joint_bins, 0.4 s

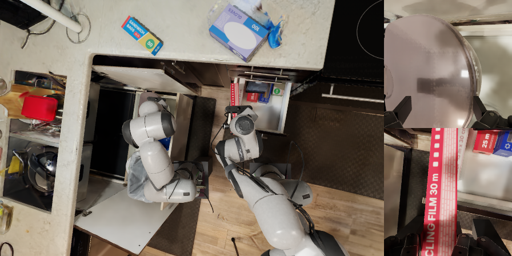R joints 17 -24 12 -166 19 144 13, 299 -62 692, 0 11 -99, -1 -99 -11, 44. L joints 3 51 13 -133 -38 197 54, 418 515 423, 9 37 -92, -11 -92 -38, 88. Camera 302 -92 1775, -1 24 -97, -2 -97 -24

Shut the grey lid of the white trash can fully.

129 91 132 131 126 97 125 13 120 126 127 122 124 131 123 255
